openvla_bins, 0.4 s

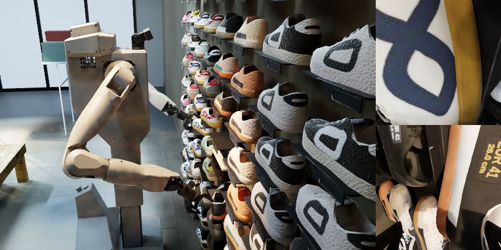R 84 390 1590, 72 61 33, 69 -68 -26, 89. L 66 -6 2275, 85 46 24, -51 82 24, 90. Camera 949, 0 -94 -34

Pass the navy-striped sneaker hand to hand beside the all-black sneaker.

119 130 126 128 127 129 253 96 133 116 129 127 127 255
